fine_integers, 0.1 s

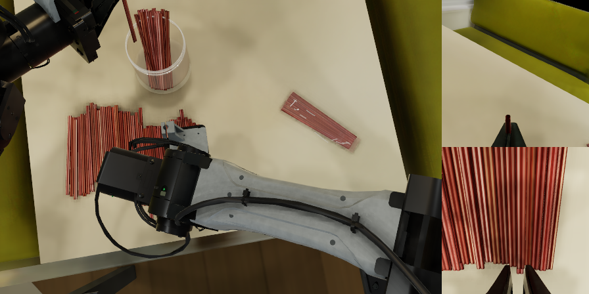R 156 32 31, 0 1 -100, -2 -100 -1, 11. L 418 74 219, 52 -83 -21, -80 -56 20, 1. Camera 121 -3 729, 15 -2 -99, -16 -99 0
15613,3155,3053,-31295,249,46,1129,41766,7446,21906,18533,-7794,13263,111

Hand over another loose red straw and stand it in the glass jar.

15187,2877,2854,-31573,246,227,1084,41766,7446,21905,18534,-7793,13262,30
